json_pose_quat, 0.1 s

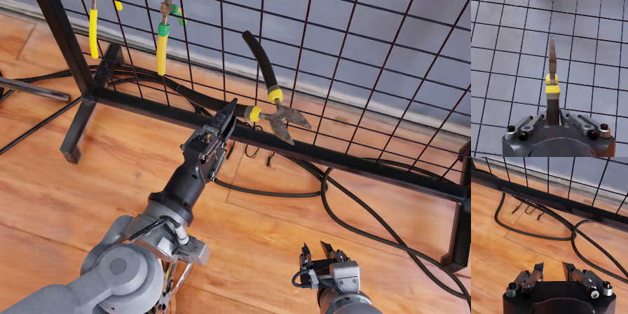R 431 -96 173, 65 17 -74, 26 -97 0, 29. L 541 69 479, 93 -37 2, -3 -14 -99, 19. Camera 122 15 1254, 40 5 -92, 12 -99 0
{"right": {"position": [0.431, -0.096, 0.173], "rotation": [0.045, -0.926, -0.121, -0.355], "gripper": 0.029}, "left": {"position": [0.541, 0.069, 0.479], "rotation": [0.358, -0.434, 0.549, -0.618], "gripper": 0.019}}

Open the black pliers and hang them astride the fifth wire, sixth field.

{"right": {"position": [0.430, -0.095, 0.173], "gripper": 0.030}, "left": {"position": [0.543, 0.070, 0.480], "rotation": [0.359, -0.433, 0.549, -0.618], "gripper": 0.000}}
